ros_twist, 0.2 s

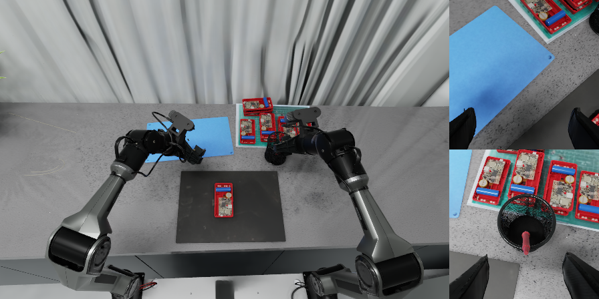R 354 -207 192, 60 12 -79, 21 -98 1, 60. L 373 104 146, 52 -45 -73, -63 -78 3, 80. Camera -95 18 821, 56 -2 -83, -1 -100 2

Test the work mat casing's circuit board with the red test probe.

right_twist: {linear: {x: 0.002, y: -0.003, z: 0.004}, angular: {x: 0.02, y: 0.01, z: -0.01}}
right_gripper: {position: 0.060}
left_twist: {linear: {x: 0.000, y: 0.000, z: 0.000}, angular: {x: 0.00, y: 0.00, z: 0.00}}
left_gripper: {position: 0.079}
